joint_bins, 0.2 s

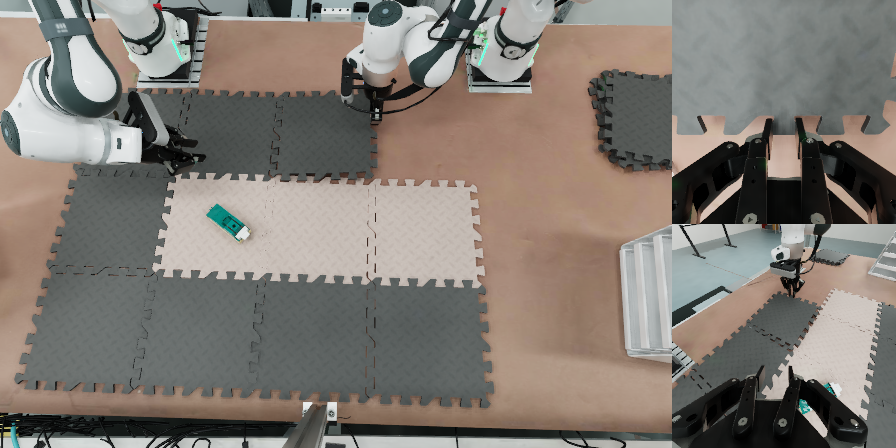R joints 11 3 -1 -130 41 111 -134, 416 -296 215, -34 55 -76, 86 52 -1, 42. L joints -40 12 -19 -148 18 159 15, 212 134 50, 4 2 -100, -100 1 -4, 25. Camera 872 45 1041, -32 -2 -95, -2 100 -1

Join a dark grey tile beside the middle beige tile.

128 128 128 128 128 128 128 123 126 129 130 128 132 130 125 1
